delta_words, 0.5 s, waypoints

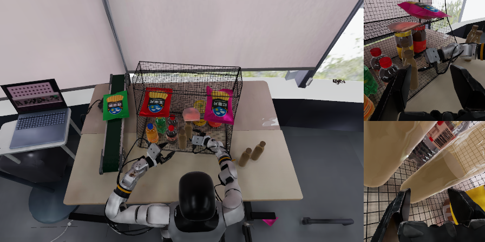R 44 1073 618, -68 39 62, 28 -64 71, 48. L -66 905 452, 74 15 65, 66 0 -75, 50. Camera 1129, -1 83 55, 100 1 0

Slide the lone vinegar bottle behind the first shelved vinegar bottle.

R left 22 up 3 away 4 tipaway 1 ccw 1 open 1 L right 1 down 6 near 2 tipnear 1 tipleft 1 open 1
